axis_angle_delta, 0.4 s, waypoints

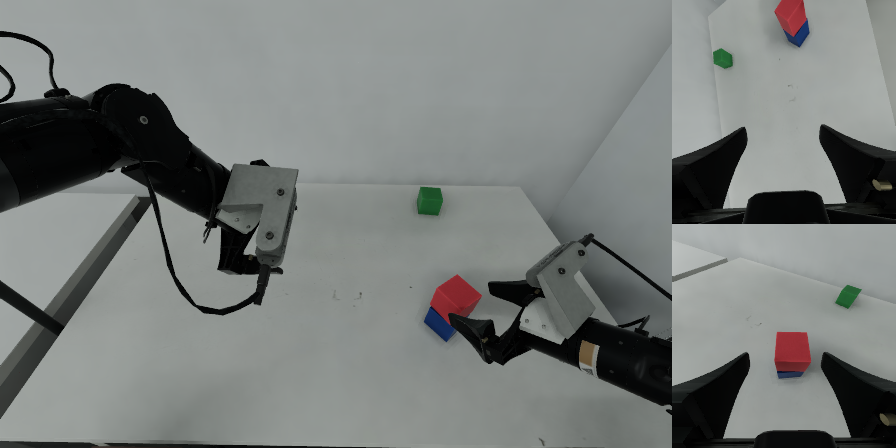R 246 -187 118, 67 49 -55, 59 -81 -1, 93. L 298 105 205, 29 -43 -85, -92 13 -38, 93. Camera 13 25 506, 72 0 -70, 1 -100 1

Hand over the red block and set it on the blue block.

right position: -0.2 -1.1 2.0; rotation: -0.57 0.15 -0.81 2.1; gripper: 9.4
left position: 0.0 0.0 0.0; gripper: 9.4
